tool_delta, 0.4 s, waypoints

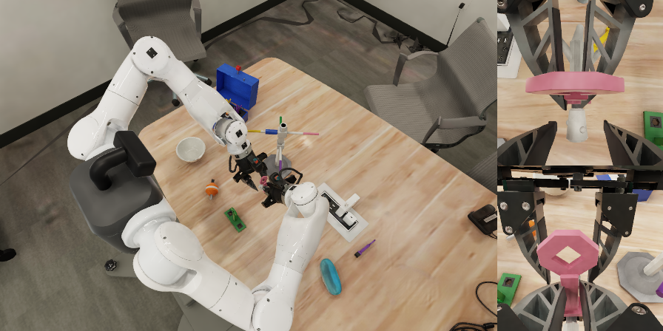R 61 958 479, -46 69 56, 72 -8 69, 12. L 38 981 502, 40 84 -36, -73 6 -68, 40. Camera 1146, 0 86 51, 100 0 0

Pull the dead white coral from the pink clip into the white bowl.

R500500500500500500488 L501499517500500500494
